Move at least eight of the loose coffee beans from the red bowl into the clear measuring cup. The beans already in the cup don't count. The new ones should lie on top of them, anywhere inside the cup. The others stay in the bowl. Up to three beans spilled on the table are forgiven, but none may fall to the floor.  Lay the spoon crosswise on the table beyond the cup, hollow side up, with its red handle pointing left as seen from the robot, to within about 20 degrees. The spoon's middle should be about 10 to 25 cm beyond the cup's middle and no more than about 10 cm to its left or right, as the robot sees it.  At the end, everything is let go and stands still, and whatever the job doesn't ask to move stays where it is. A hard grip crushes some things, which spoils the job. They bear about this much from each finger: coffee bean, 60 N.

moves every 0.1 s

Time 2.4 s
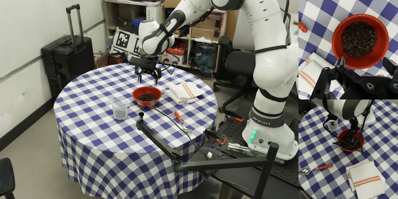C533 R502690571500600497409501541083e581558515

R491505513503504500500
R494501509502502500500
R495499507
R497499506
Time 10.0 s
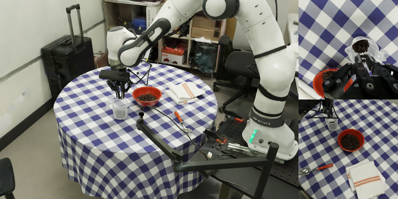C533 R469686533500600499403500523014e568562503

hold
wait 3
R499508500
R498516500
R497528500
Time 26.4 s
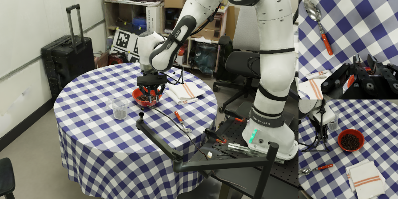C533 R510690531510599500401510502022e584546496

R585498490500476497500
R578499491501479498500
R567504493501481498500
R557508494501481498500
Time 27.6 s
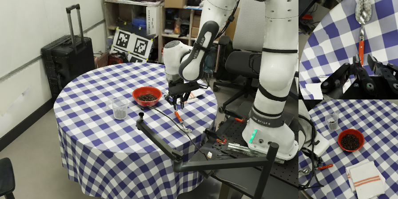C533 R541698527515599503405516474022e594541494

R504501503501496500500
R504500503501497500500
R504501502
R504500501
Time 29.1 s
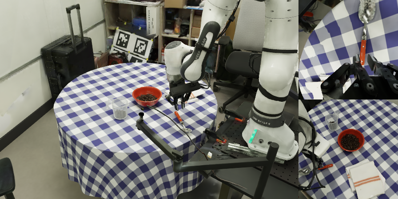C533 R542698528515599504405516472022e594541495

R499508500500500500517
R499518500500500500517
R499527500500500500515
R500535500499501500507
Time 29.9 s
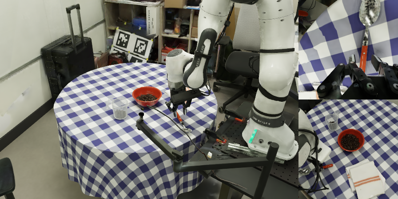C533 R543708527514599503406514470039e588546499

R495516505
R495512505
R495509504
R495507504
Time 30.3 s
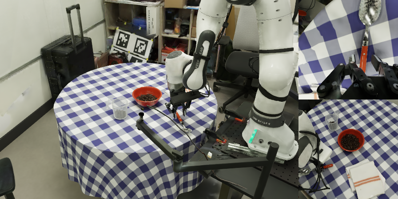C533 R543710527514599503406514470039e586547501

R496507504
R496507504
R497507503
R498506502
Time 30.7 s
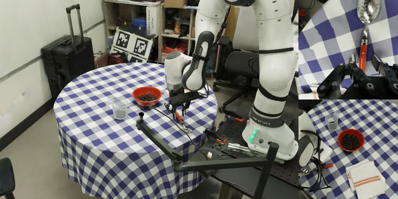C533 R542711528514599504405515471039e585548501

R499504501
hold
hold
R500498500
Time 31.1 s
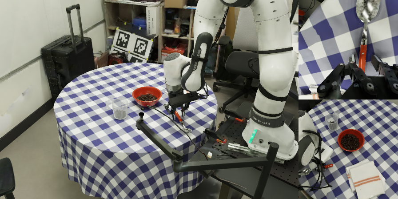C533 R542712528515599504405515472039e583549501

R501498500
R501498499
R501498499
R501498499
R501498499
R501498499
R501498499
R501498499500499500460
R501497499500499500460
R501497499500499500462
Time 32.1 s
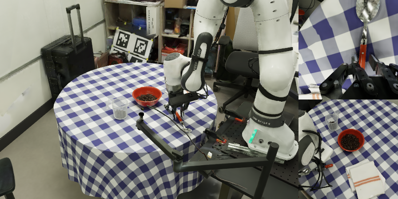C533 R542712528515599504405515471024e583549501

R501497499500500500471
R502498499500500500480
R502499499500500500484
R501489499500500500484
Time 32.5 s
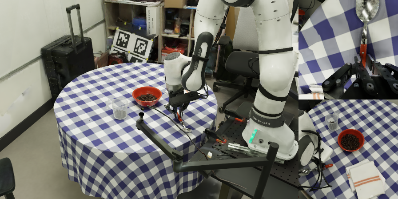C533 R542711528515599504405515471015e584548501

R501478500500500500484
R498457500
R497439500
R486435501498491499490
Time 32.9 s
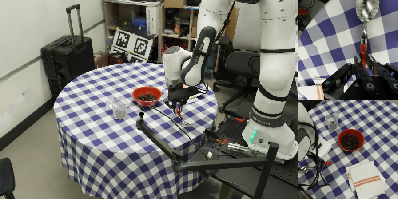C533 R540704528514599505405514472015e589544498

R476438501497482500490
R463453502496472501490
R453468503494466501490
R438482505493463501490
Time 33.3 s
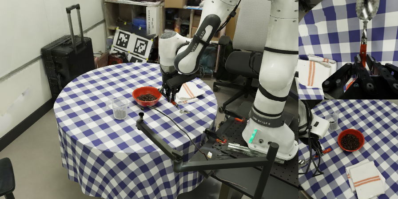C533 R531687529509599508414512450015e599538490

R427492507493462500490
R421501509493461500490
R418508509492460500490
R419513508491460500490
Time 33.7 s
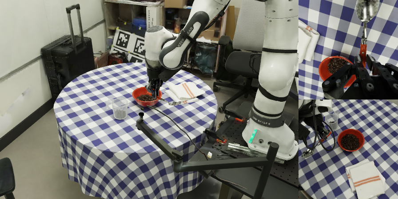C533 R509682531503600508445508417015e592542494

R419515508491460500490
R419514508492460500490
R418513508493460500490
R418513508497460500490
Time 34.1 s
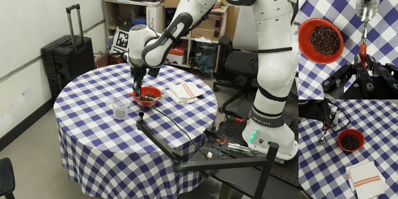C533 R488682533499600505482505402015e582550501

R418513508501460500490
R419513509504460501490
R420514509506460501490
R417514509506461501490
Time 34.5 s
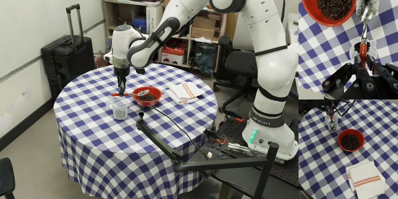C533 R466682535492599510522511403015e572559505

R415514510507461501490
R415518510507461501490
R417522511507461501490
R426528510507463501490
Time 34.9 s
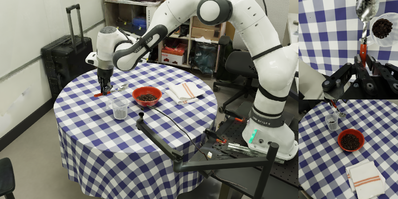C533 R444682537484598515557521421015e563572507

R435532510507465501490
R446537509505470501490
R454540508504475500490
R464548507502484500490
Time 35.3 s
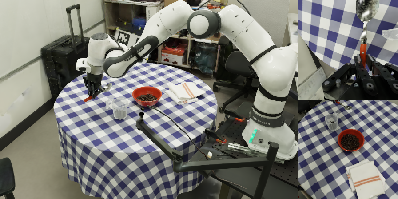C533 R430689539478596516578527443015e555586509

R472554506501491500490
R481556504500496499490
R486554504
R490547505
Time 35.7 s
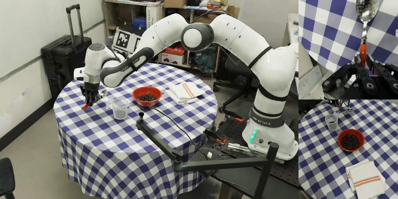C533 R426699539477596515581527448015e552597509

R492541505
R494532505
R495526504
R495520504
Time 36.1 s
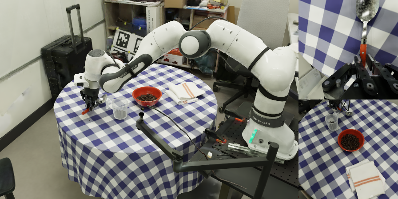C533 R425707539478596515581527448015e550604508

R496516504
R497514504
R498513503
R498513503
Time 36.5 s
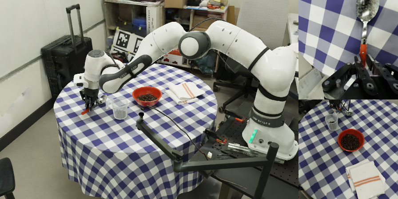C533 R425707539477596515581527448015e550605508

R499514503
R499513502
R499510501
R498505500
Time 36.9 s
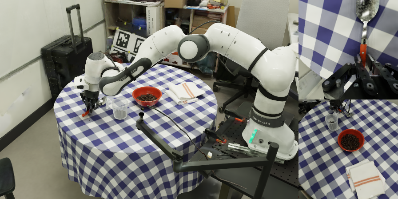C533 R425711540478596516581527448015e549609508

hold
R499497500
R500496500
R502498499
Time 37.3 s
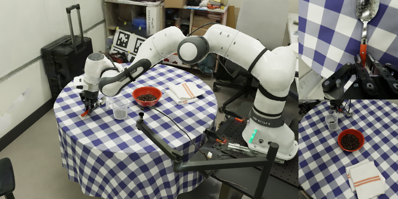C533 R424711540477596516581528448015e549610507

R503499499
R503500498
R503500498
R503500498
R503500499
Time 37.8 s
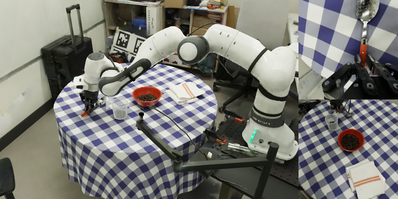C533 R424711540477596516581528448015e549610507

R503499499
R502499499
R502499499
R502499499500500500516
R502498499500500500516
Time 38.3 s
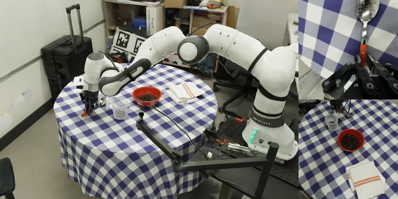C533 R424711540477596515581527448016e549609507

R502490499500500500516
R502481499500500500516
R503466499500500500508
R505454499
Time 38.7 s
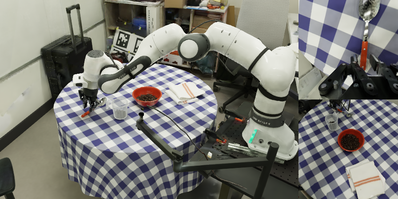C533 R423706540477596516581528448032e549606507

R507447499
R509445499
R509452497
R509460496
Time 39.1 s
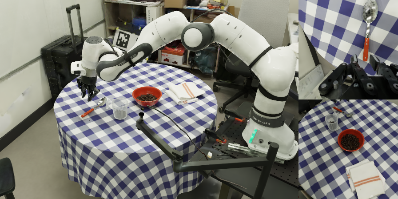C533 R424690540477596517581529448032e551595507

R508472496
R507482496
R505491496
R504497497
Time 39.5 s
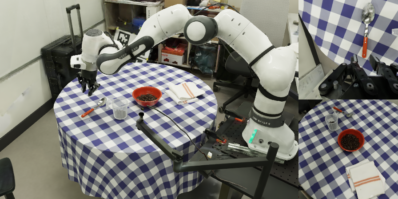C533 R425683540478596517581528448032e553590507

R502500497
R501501498
R500500498
hold
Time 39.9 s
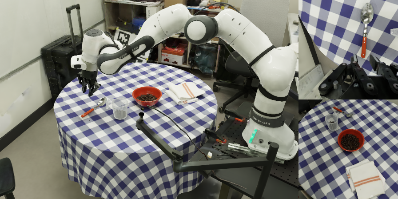C533 R426684539478596516581527448032e553589507

hold
hold
hold
hold
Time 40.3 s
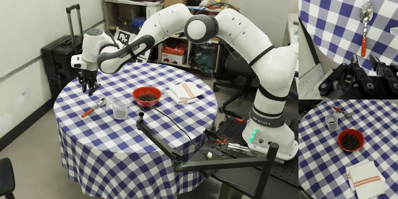C533 R426683539478596515581527448032e554589508

hold
hold
hold
hold
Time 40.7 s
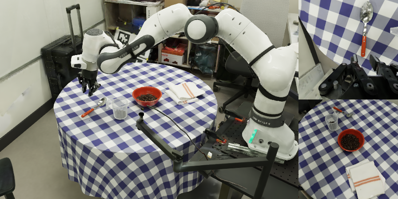C533 R426683539478596515581527448032e554589508

hold
hold
hold
hold
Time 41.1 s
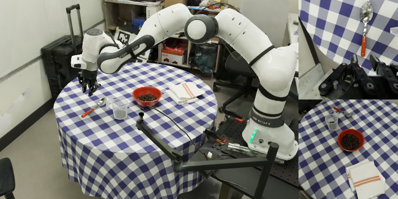C533 R426683539478596515581527448032e554589508

hold
hold
hold
hold
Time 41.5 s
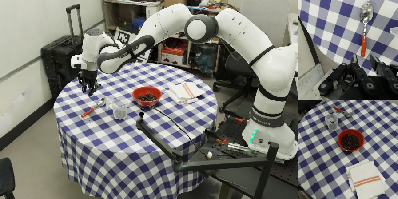C533 R426683539478596515581527448032e554589508

done
